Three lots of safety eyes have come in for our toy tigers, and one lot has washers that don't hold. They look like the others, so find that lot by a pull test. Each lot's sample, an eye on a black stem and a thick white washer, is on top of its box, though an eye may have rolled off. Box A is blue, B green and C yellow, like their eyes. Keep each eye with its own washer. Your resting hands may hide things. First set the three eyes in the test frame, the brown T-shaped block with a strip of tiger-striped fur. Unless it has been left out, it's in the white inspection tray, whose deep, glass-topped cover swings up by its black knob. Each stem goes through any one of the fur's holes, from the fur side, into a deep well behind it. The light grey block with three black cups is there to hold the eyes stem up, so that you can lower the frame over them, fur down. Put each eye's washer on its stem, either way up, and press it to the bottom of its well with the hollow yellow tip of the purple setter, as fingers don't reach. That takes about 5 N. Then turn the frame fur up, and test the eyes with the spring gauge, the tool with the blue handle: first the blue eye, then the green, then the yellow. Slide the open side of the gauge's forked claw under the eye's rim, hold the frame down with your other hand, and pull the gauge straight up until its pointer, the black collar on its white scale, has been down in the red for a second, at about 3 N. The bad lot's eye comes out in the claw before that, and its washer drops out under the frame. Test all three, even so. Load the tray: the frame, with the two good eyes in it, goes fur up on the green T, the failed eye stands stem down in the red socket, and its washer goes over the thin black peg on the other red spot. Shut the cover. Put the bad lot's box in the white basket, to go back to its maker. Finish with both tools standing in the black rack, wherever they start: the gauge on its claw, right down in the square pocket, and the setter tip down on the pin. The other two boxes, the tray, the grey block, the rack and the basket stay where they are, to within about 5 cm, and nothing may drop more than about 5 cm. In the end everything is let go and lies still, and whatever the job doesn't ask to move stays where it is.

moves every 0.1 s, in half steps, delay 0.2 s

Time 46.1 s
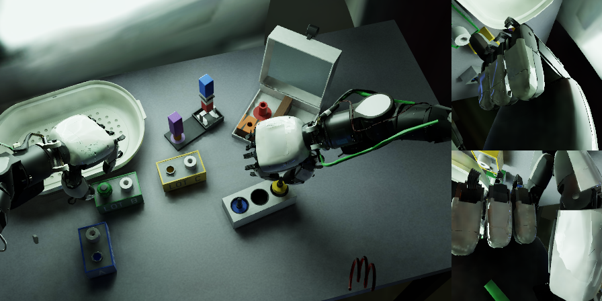C560 R522734368493587451599500485005 L439731366542587474552500586038

R501516498
R500516500
R500516500
R501510498
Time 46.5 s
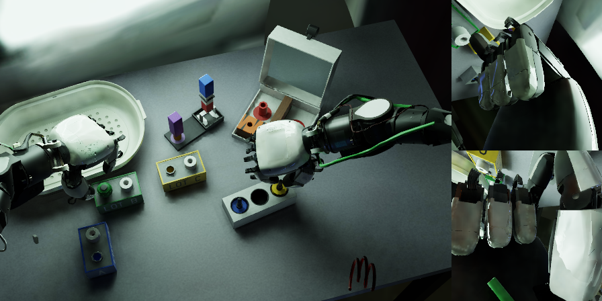C560 R523737368492587451599501485005 L439731366542587474552500586038

R501504498
hold
hold
R500502500502498501522
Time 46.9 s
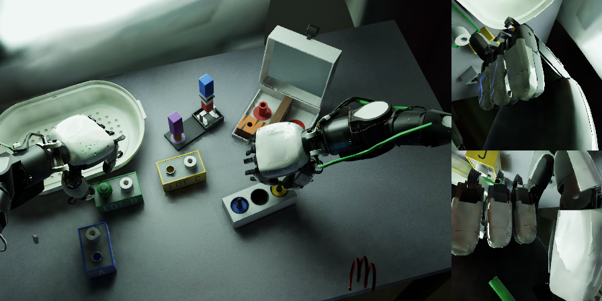C560 R523739368492586450599501485005 L439731366542587474552500586038

R500502500502498501522
R500500500500500500516
R500500500500500500510
R500500500500500500507
R500500500500500500506
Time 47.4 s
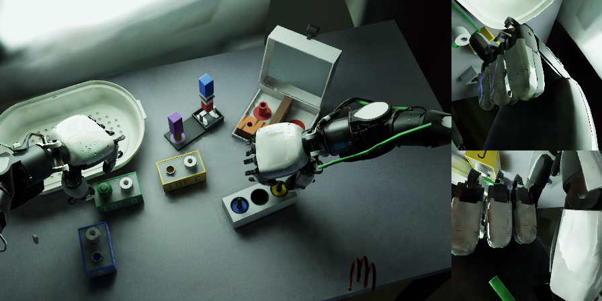C560 R523739368492587451599501485016 L439731366542587474552500586038

R499500502500500500505
R500500500500500500505
R500476500 L503504499501500498500
R500458500 L503508499
R498454506 L503508497
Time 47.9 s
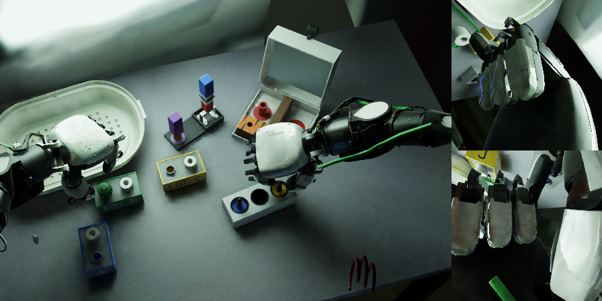C560 R523739368492586450599500485018 L439731366542587475552500586038

R504474508 L504518499
R504490506 L502524501
R503498503 L504528499
L502516501
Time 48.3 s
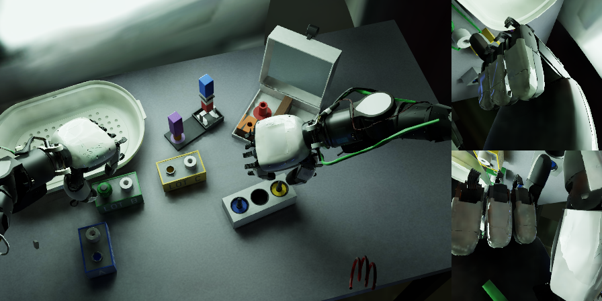C560 R522733368492587451599501486018 L440734366542587474552500585038

L500512500
L500512500
L500516500
L502516501
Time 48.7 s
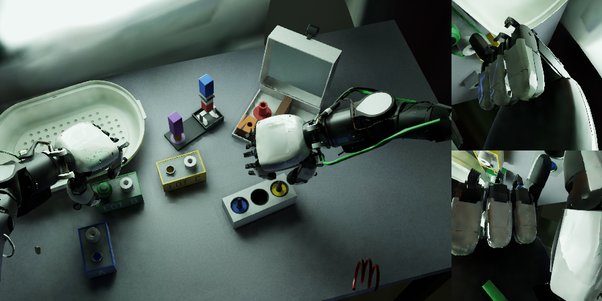C560 R522733368492587451599501486018 L440737366543587474552500585037

L502514501
L502510501
L500504500
hold
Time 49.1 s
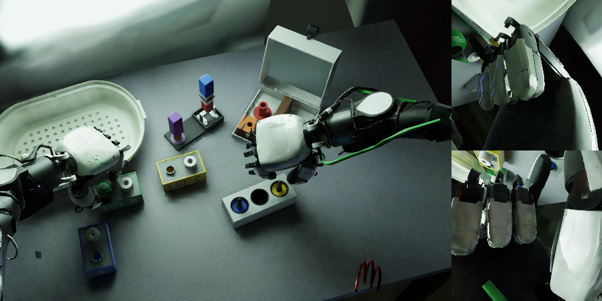C560 R523733369492587451599501486018 L441740366543587474552500585037

hold
hold
L500502500502502501474
L500502500502502501474
L501500498501500498481
